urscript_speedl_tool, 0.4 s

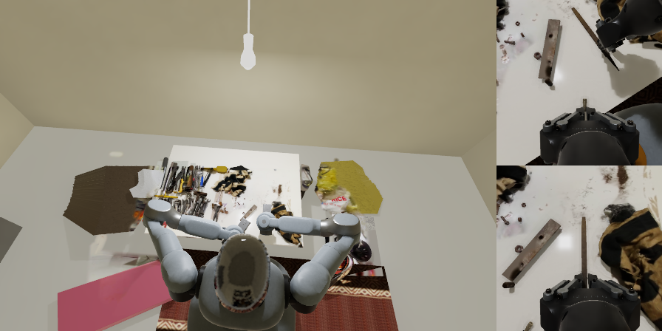R 113 1365 523, 3 94 34, 100 0 -8, 10. L 5 1364 439, 20 94 28, 81 0 -59, 5. Camera 1376, 1 83 56, 100 -1 0

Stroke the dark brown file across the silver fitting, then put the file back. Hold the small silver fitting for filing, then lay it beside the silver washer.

speedl(in_tool([0.022, 0.002, -0.065, 0.00, -0.01, -0.02]), a=5) # right
rq_move(255) # right
speedl(in_tool([0.022, 0.000, -0.066, 0.00, 0.00, 0.00]), a=5) # left
rq_move(255) # left
